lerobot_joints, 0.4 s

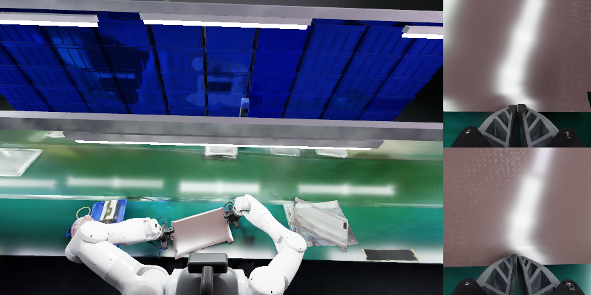R joints -37 -48 21 -86 -1 20 71, 400 -99 29, -10 35 -93, 96 28 0, 0. L joints 145 32 -95 -113 -58 8 -15, 296 253 24, 10 -35 -93, -96 -29 0, 0. Camera -70 -26 1259, 68 -1 -73, 1 -100 3
{"right_j1.pos": -37.4, "right_j2.pos": -48.3, "right_j3.pos": 20.8, "right_j4.pos": -86.5, "right_j5.pos": -1.4, "right_j6.pos": 19.7, "right_j7.pos": 71.2, "right_grip.pos": 0, "left_j1.pos": 145.3, "left_j2.pos": 31.8, "left_j3.pos": -95.0, "left_j4.pos": -113.1, "left_j5.pos": -57.6, "left_j6.pos": 8.2, "left_j7.pos": -15.0, "left_grip.pos": 0}

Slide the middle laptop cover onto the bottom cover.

{"right_j1.pos": -38.0, "right_j2.pos": -49.0, "right_j3.pos": 20.5, "right_j4.pos": -86.0, "right_j5.pos": -1.2, "right_j6.pos": 19.7, "right_j7.pos": 70.1, "right_grip.pos": 0, "left_j1.pos": 146.7, "left_j2.pos": 32.6, "left_j3.pos": -96.0, "left_j4.pos": -111.3, "left_j5.pos": -57.4, "left_j6.pos": 6.7, "left_j7.pos": -16.2, "left_grip.pos": 0}
